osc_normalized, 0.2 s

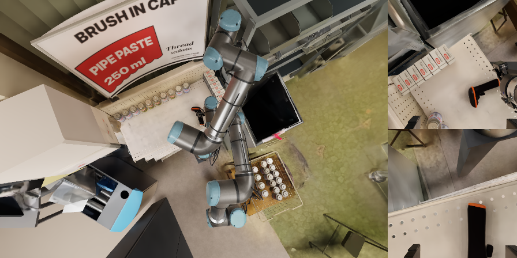R 140 476 177, 0 0 -100, -97 25 0, 88. L 237 605 572, 0 0 -100, -59 -81 0, 88. Camera -73 251 1365, 6 14 -99, 90 -44 -1

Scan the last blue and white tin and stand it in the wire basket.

done
